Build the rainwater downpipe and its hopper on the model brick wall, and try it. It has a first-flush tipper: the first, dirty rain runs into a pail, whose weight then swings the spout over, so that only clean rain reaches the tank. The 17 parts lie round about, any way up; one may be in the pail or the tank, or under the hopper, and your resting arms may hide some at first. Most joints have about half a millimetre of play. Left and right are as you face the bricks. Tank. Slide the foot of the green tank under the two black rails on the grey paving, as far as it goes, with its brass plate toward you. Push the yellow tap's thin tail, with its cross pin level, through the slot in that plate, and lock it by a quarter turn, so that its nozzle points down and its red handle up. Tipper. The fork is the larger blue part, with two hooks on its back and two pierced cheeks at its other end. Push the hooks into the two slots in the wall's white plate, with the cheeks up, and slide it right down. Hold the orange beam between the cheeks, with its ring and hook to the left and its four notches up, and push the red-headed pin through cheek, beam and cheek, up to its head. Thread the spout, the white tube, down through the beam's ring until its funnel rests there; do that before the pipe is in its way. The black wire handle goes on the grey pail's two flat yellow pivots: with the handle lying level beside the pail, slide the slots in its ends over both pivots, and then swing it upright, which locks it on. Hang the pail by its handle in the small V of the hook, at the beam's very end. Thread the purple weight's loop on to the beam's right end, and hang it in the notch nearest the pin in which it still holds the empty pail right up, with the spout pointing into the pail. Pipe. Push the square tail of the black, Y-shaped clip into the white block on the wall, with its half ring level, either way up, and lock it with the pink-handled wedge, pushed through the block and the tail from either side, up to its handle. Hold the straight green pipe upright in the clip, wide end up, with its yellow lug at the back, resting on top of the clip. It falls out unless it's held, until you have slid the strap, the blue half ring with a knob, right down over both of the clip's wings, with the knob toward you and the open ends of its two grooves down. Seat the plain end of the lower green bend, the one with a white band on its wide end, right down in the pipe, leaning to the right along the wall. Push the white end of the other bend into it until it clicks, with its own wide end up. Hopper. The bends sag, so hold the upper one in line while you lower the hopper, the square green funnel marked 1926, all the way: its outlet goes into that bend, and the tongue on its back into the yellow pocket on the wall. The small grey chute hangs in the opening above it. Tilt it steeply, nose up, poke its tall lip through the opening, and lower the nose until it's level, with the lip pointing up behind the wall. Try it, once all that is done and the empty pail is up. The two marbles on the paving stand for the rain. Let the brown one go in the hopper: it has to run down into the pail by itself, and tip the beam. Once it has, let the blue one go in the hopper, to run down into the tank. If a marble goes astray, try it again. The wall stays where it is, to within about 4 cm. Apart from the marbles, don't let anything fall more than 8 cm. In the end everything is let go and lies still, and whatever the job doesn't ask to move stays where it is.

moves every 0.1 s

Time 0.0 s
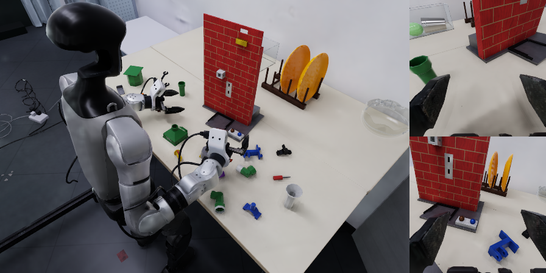C546 R523646393545499589588485455085e467648322 L478659450591522536534512407085e401650404

R499492498 L499489499
R497484497 L498477498
R496476489497499503500 L495460498
R497472483495498506500 L493450498
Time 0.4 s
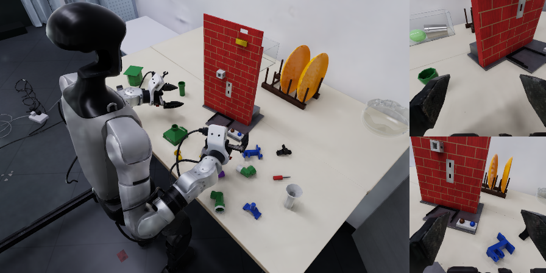C546 R523642392545501589588484456085e467647320 L478652449591522535533512407085e400649405

R499478473490496513500 L485452499496501504500
R500484466486495518500 L476459501493503507500
R502492457482494523500 L459475505486505513500
R503495452480493525500 L447486509481507517500
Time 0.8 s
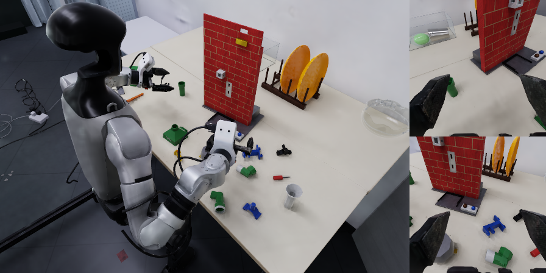C546 R523636379534529589594495466085e475636309 L468636451590533529528508404085e398643417

R505496448480493527500 L437494513478508520500
R507495446480494528500 L433496515476508520500
R507493451483496525500 L435495516476507519500e456437513
R507492456485497522500 L441491516477506516500e466437506
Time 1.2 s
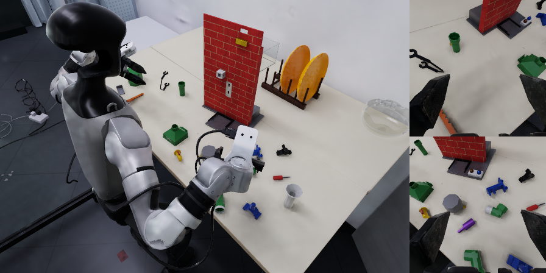C546 R523637362511560580595517474085e484618302 L445636455577563505517487402085e385626425

R507492467490499516500 L456488514483504510500
R508493475492500510500 L468488513489502505500
R506493487497501504500 L483490510496500501500
R506494493 L492492508
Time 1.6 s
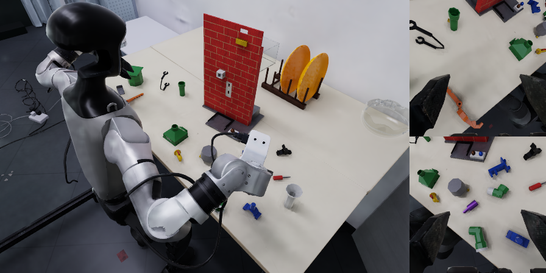C546 R524636354501568573593527474085e486609302 L435635457572569492515474404085e381614426

R505494497 L498493505
R505495498 L498495505
R504495498 L498495505
R504495498 L498495505
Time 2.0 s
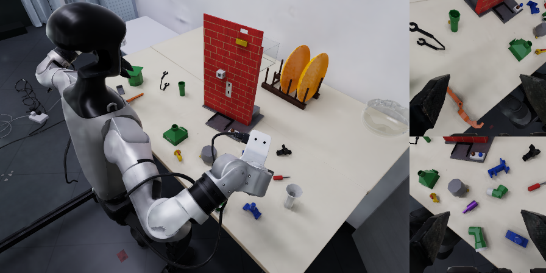C546 R524635354502568574593526474085e486609302 L435634457572569493514475404085e381614426

R503497499 L499496504
R502498499 L500498502
hold
hold
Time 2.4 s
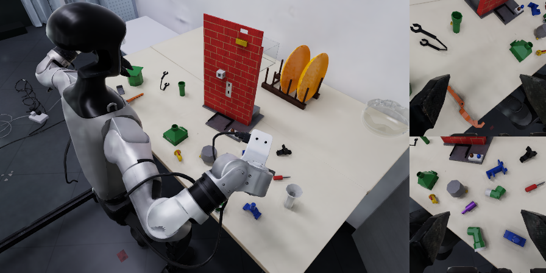C546 R525634354503567574593526473085e486609302 L434633458573568494515475404085e381614426

hold
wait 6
L496506509505497500500
L492512518510493500500
L487521532517484500494
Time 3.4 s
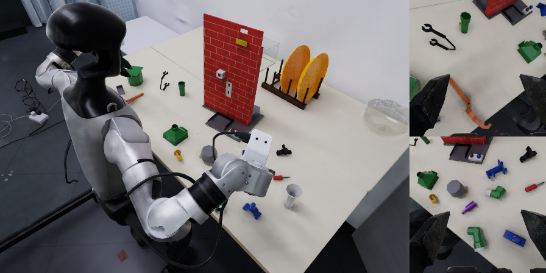C546 R525634354503567574593526473085e486609302 L433636462573568504522482404084e380617424

L485528540521477500494
L486528542523472498500
L488524541524471497500
L489519537522469495500
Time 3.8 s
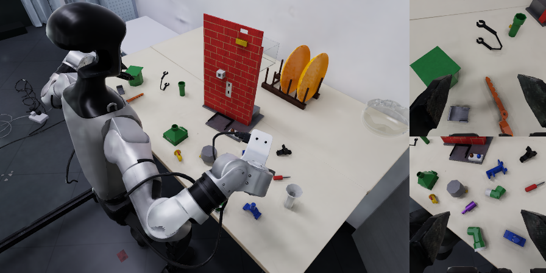C546 R525634354503567574593526473085e486609302 L427646477566559546555503417080e382631417

L490514534520468494500
L491511529518467491500
L491510525516467490500
L493509518514469489500
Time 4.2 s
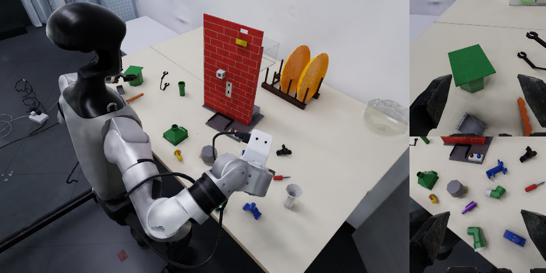C546 R525634354503567574593526473085e486609302 L422652487544540580586507449080e393644409

L495508514512471489500
L498506508509479491500
L500505505507484493500
L503501502504493497500
